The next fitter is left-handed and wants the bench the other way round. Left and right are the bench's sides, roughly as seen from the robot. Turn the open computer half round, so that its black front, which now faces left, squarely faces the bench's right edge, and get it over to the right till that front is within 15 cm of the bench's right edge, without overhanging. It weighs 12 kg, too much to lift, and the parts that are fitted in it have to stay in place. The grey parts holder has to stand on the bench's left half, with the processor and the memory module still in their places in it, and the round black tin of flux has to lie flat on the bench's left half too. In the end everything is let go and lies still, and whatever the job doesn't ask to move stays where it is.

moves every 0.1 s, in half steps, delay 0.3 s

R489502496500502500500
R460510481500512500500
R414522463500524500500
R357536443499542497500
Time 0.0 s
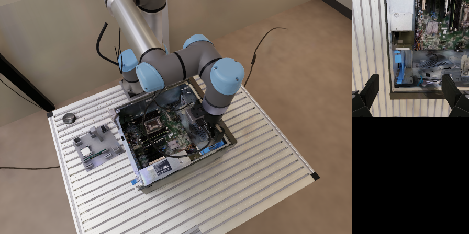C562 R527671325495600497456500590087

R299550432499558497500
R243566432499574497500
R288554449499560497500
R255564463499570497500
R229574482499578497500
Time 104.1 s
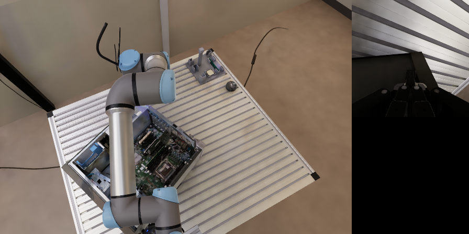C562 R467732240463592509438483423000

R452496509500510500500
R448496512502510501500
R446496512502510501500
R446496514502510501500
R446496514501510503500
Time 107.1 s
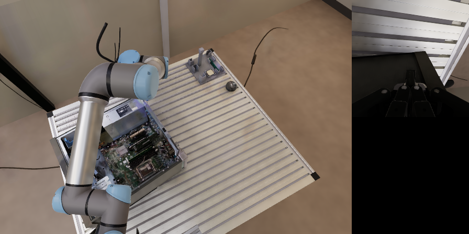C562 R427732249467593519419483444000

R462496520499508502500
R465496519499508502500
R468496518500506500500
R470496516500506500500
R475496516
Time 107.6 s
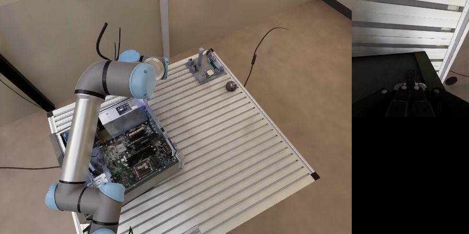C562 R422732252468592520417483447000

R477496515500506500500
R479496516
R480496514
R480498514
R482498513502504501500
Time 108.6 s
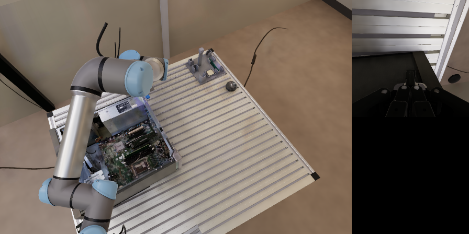C562 R416732255469592522415483450000

R489498511
R488498510
R488498508
R488498510
R488496508500502500500
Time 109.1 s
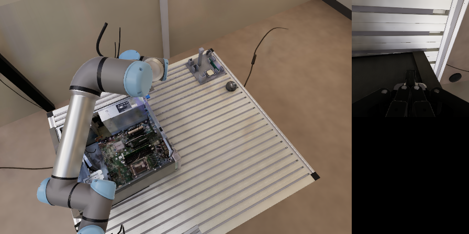C562 R415732255469592522414483451000

R490496509
R490496509
R490496509
R491496507
R493498508
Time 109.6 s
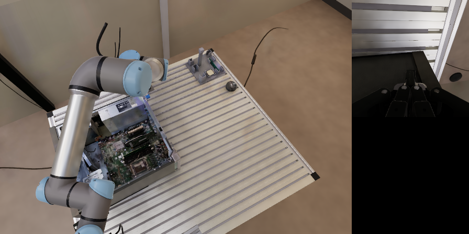C562 R413732256469592522414483452000

R493498506
R496498505
R500500500
hold
R501500498
R503500497
hold
R503500497
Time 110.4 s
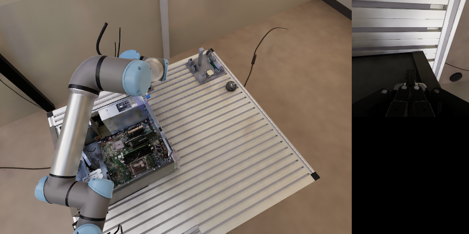C562 R413732256469592523414483452000

hold
hold
hold
hold
hold
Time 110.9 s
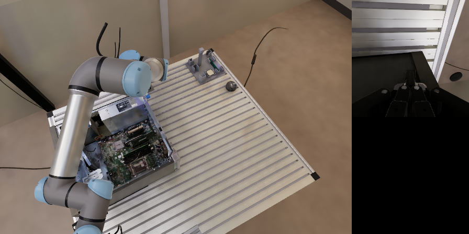C562 R413732256469592523414483452000

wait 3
R514458490
R529418481
R542376469500500500540
R551346462498500499540
R557328457498500499540
R546366468498500499540
R546364468500500500540
R534404479500500500540
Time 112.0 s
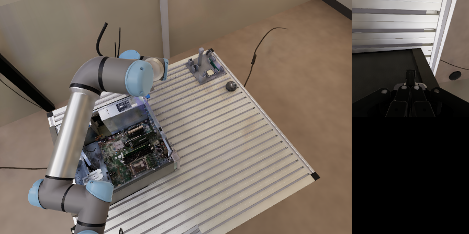C562 R417719252469592523414483452006

R523434485500500500540
R514462492500500500540
R506480496500500500538
R503492499500500500524
R500496500500500500510
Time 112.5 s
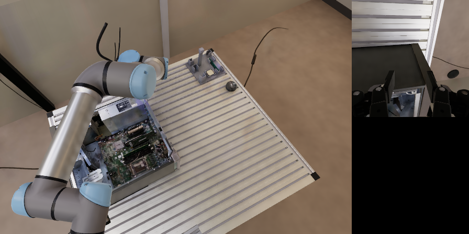C562 R423701248469592522414483452056

R500498500500500500507
hold
hold
hold
hold
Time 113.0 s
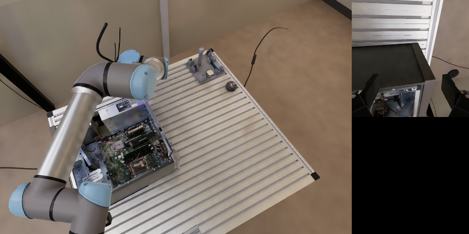C562 R424699248469592522414483452087

hold
hold
hold
hold
hold
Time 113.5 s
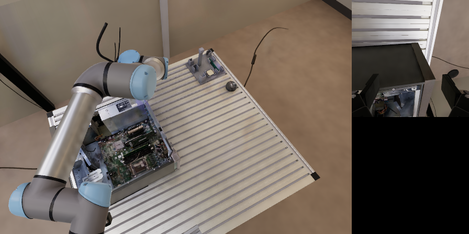C562 R424699248469593522414483452087

hold
hold
hold
hold
hold
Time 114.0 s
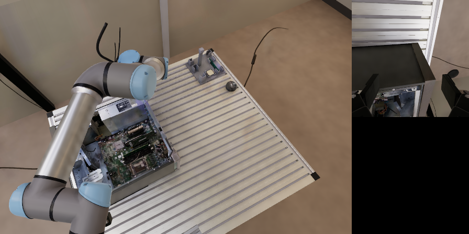C562 R424700248469592522414483452087

done
